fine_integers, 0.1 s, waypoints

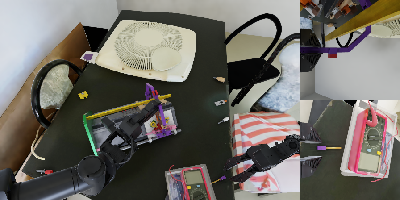R 246 -249 51, -11 49 -87, 98 22 0, 28. L 509 2 194, 66 -75 1, -1 0 100, 12. Camera 142 78 750, 57 -8 -82, -13 -99 0
24600,-24921,5092,-16835,-21055,-4473,2826,50861,209,19417,14947,5521,5667,1204

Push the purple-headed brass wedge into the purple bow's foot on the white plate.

24382,-25023,5046,-16859,-21089,-4405,2784,50829,178,19439,15000,5602,5621,0
